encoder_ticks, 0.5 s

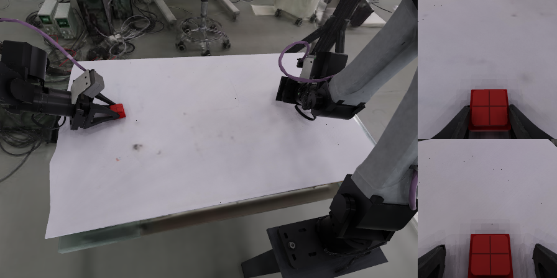R joints -16 116 34 46 3 2, 407 -433 18, 77 -27 -58, -33 -94 0, 71. L joints -12 127 61 8 54 52, 384 88 19, 13 -86 -50, -99 -16 2, 30. Camera -23 -23 460, 53 -21 -82, -21 -97 11
1869,3362,2433,2569,2083,2073,71,1909,3489,2737,2135,2665,2636,30

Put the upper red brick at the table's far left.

1869,3362,2433,2570,2083,2073,30,1911,3493,2734,2138,2665,2639,63
